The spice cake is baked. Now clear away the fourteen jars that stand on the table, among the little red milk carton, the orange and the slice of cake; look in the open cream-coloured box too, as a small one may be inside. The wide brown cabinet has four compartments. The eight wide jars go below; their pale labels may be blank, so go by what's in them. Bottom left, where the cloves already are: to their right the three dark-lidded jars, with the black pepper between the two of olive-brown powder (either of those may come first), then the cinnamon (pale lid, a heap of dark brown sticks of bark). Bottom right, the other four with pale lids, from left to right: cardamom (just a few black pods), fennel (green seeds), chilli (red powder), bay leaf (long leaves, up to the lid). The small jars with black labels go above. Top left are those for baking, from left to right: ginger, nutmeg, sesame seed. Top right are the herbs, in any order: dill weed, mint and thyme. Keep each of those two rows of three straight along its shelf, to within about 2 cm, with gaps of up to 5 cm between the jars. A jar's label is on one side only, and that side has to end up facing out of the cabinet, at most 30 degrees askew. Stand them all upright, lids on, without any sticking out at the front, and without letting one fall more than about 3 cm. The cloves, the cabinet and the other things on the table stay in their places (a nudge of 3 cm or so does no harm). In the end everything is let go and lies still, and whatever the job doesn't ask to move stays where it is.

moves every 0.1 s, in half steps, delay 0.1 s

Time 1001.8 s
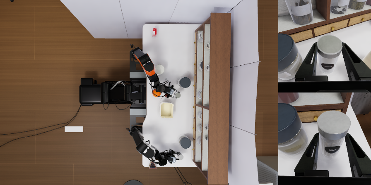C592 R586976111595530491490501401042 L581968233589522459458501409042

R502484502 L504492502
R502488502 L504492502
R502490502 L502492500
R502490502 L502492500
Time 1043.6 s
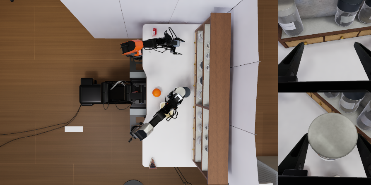C592 R582943237564550558567500426075 L588951323592536482481500402092

R530498434500532498490
R530498432500534498490
R524502430500534498490
R520506430500532498490
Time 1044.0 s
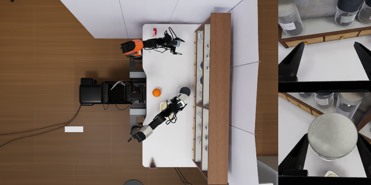C592 R588943224576550541548500412075 L588951323592536482481500402092

R516512430500532500490
R514518430500532500490
R510526432498532500490
R508528432498532500490
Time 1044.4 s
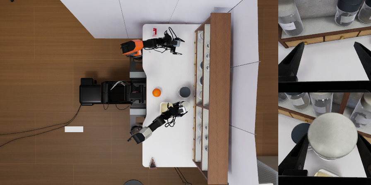C592 R591946212583550525529500404075 L588951323592536482481500402092

R506532434500530500490
R506532434500530500490
R504534434498528500490
R504536436498528500490
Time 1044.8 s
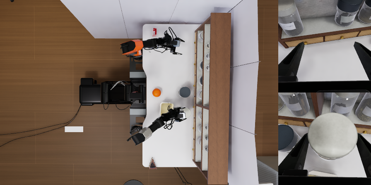C592 R593952199586550507508500400075 L588951323592536482481500402092

R504536436500528500490
R502540436500526500490
R502540434498526500490
R502540436498526502490
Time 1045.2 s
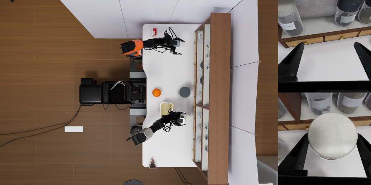C592 R594960185586550488486500401075 L588951323592536482481500402092

R502538444498524502490
R504538450498520500490
R502538458498516502490
R500538462498514502490
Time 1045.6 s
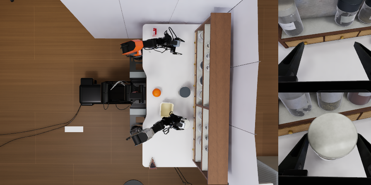C592 R594965175584549477473501404075 L588951323592536482481500402092

R502524478498508502490
R502520482498508502490
R502520482500508502490
R500518486500506502490
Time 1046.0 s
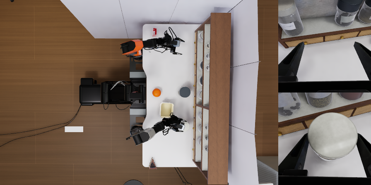C592 R594968171583549472468501405075 L588951323592536482481500402092

R500520490
R502520494
R500520494
R500522496
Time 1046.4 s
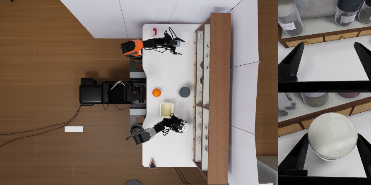C592 R594971170582549471466501406075 L588951323592536482481500402092

R500522500
R500516500
R500514500
R500512500
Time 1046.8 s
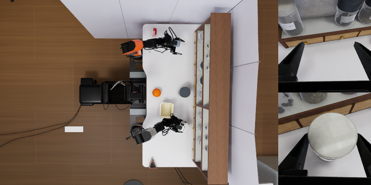C592 R594974169582550471466501406075 L588951323592536482481500402092

R500510500
R500508500
R500506500
R500506502
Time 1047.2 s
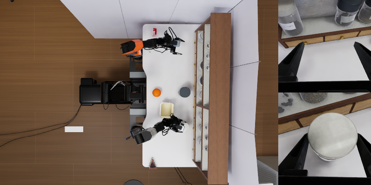C592 R594974169582550471466501406075 L588951323592536482481500402092

R500506500
R500504500
hold
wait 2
R500500502498502500519 L500504490500502500500
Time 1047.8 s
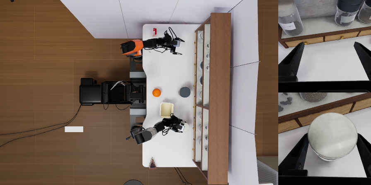C592 R594974169582550471466501406075 L588951323592536482481500402092

R500500502498502500519 L500506480500506500500
R494492504500500500512 L502516460500516502500
R488482504 L502522444500522504500
R482466508 L502530436502524504500
